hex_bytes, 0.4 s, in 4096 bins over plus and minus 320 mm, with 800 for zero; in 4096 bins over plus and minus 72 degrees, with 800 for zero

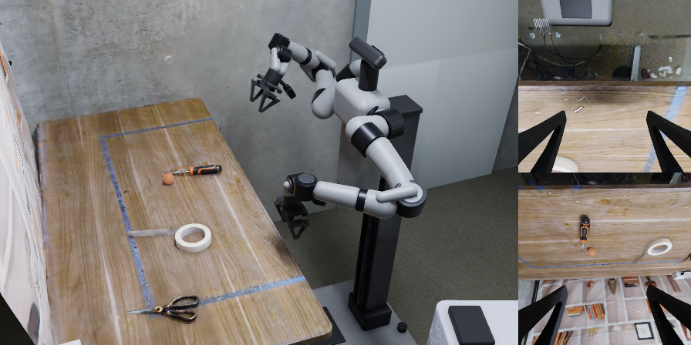R -6 946 1811, -51 83 -22, 35 -4 -94, 89. L 99 1160 1390, -1 100 -1, 33 -1 -94, 89. Base. Camera 1247, 0 56 83, 100 0 0

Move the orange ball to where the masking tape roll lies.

80080080080080080002F800800800800800800033877820800
